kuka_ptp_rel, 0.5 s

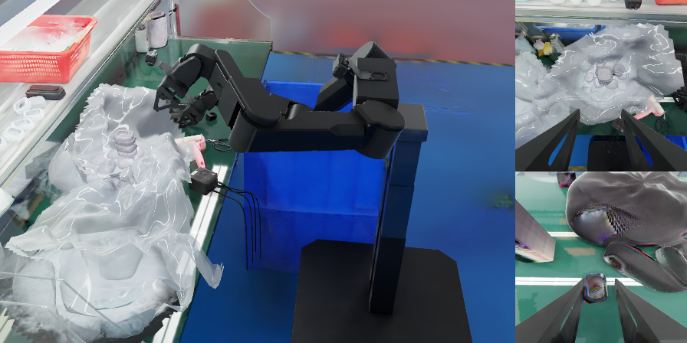R joints -41 14 2 -63 -14 6 59, 662 -297 17, 71 3 -70, 3 -100 -1, 44. L joints 109 -35 -89 93 88 59 -71, 571 191 360, 64 0 -77, 2 -100 1, 61. Camera 103 1563 1107, 12 -82 -56, -99 -15 0

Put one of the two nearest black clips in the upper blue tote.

R: PTP_REL {A1 -0.25, A2 0.01, A3 -0.16, A4 0.20, A5 0.14, A6 0.36, A7 -0.05}
R: GRIP(24.4)
L: GRIP(61.9)
